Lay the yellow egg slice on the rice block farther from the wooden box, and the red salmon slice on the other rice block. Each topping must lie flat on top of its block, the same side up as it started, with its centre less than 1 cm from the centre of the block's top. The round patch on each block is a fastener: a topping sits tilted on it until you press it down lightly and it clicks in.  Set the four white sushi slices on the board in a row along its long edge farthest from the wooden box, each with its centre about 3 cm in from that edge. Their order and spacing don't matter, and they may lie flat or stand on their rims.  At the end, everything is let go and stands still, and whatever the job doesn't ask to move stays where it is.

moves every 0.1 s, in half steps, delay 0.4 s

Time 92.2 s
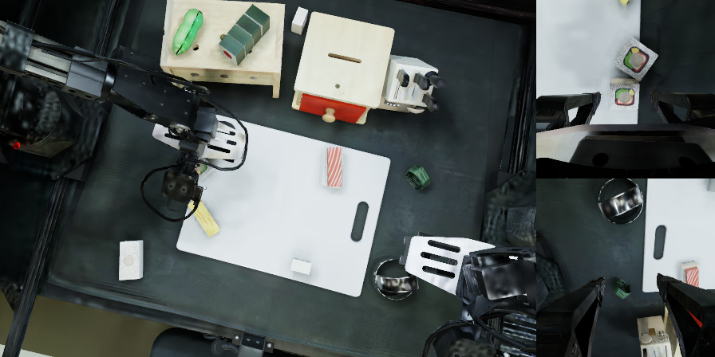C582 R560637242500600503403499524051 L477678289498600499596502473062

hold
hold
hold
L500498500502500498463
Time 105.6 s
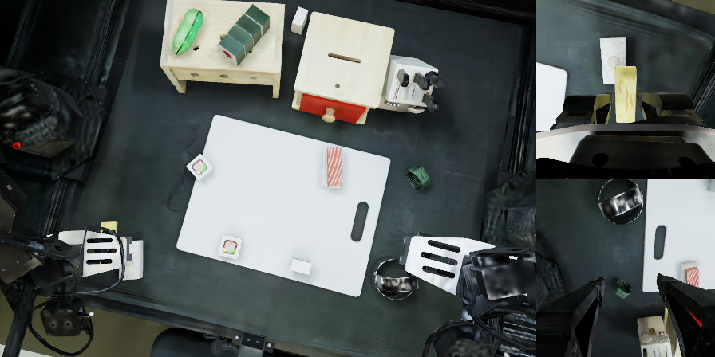C582 R560637242500600503403499524051 L434667243498600500600502503025

L526520458
L537524441
L529530453
L520534469
L513528483
L508520490
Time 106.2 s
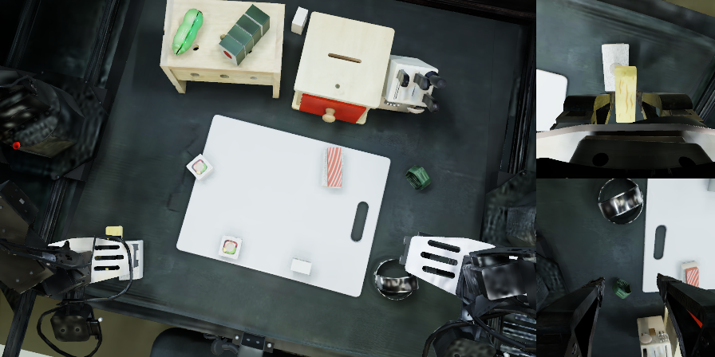C582 R560637242500600503403499524051 L436671240497600502600503503025

L507512493
L505512497
L504506499
L504504499
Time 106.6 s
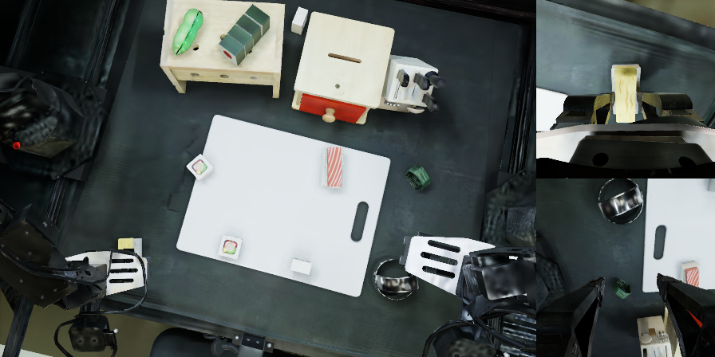C582 R560637242500600503403499524051 L438677236497600502600503503025

L502504502
L504504499
L504504499
L504504499
L504504499
L504504499
L504504499
L504504499
L504504499
L504504499
L504504499
L504502499
L504500499
L504500499498498498517
L504500499498498498517
L502500502500500500512
hold
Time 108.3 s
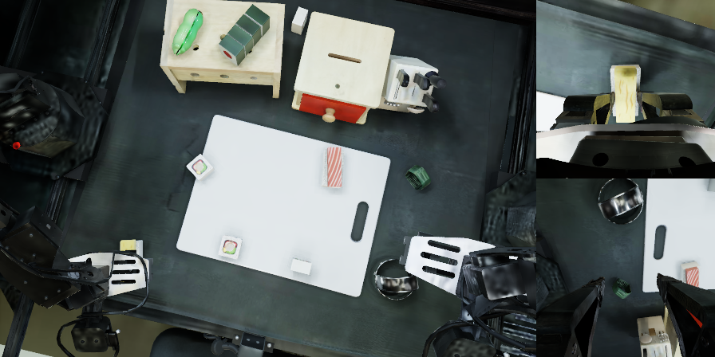C582 R560637242500600503403499524051 L439678235498600501600502503025

hold
L504498499
L504498499
L502480500
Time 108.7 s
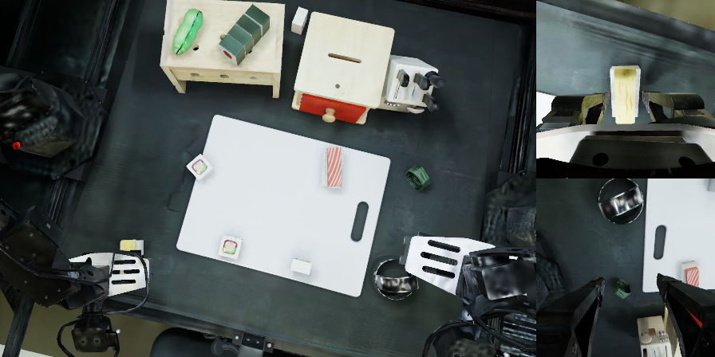C582 R560637242500600503403499524051 L439678235498600500600502503040

L502464500
L509434506498510498500
L517412513496520499500
L534420546496538499522
L548440574498554498522
L556466593498560498513
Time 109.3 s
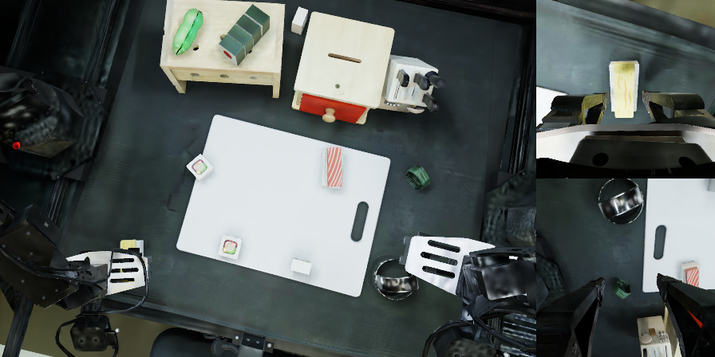C582 R560637242500600503403499524051 L439675236497600502600503503040

L550486598500562500500
L548498596500562500500
L548504596500560500500
L545514589500550500500
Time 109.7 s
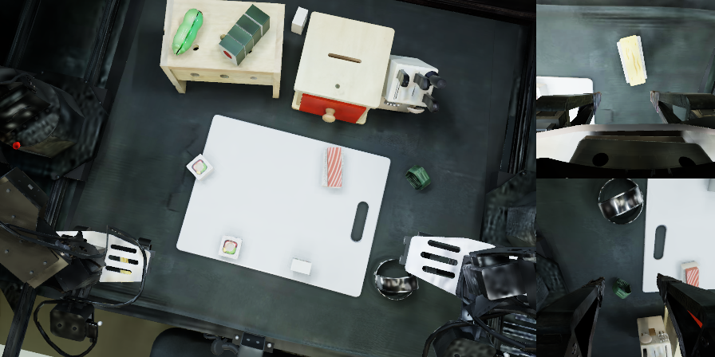C582 R560637242500600503403499524051 L445663245498600501597502475061

L539522582500540500500
L522530549500522502500
L507536523500508502500
L497528505
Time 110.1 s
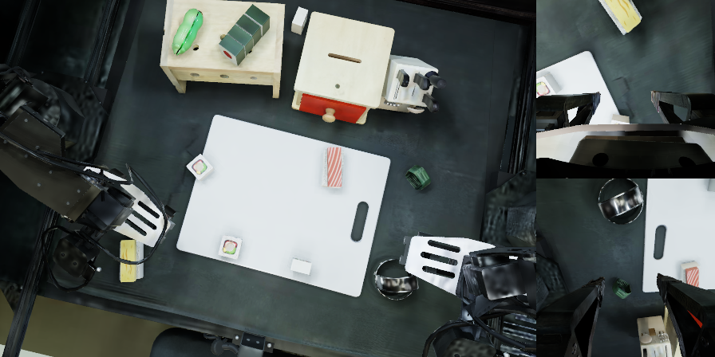C582 R560637242500600503403499524051 L455663261498600501579502439062

L496516501
L496508501
L494506501
L494506501
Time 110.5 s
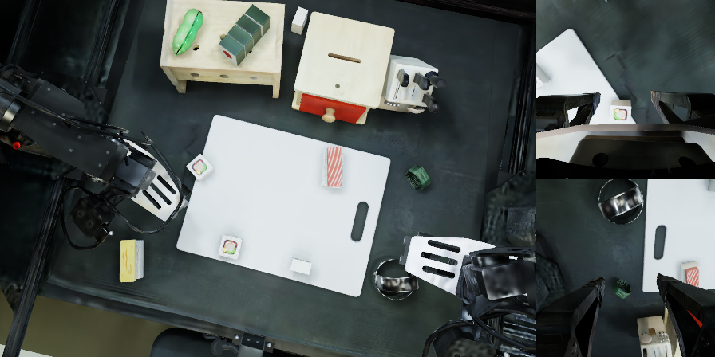C582 R560637242500600503403499524051 L459667269499600500571501429062

L494506501
L498504500
L498504500
L498502498
hold
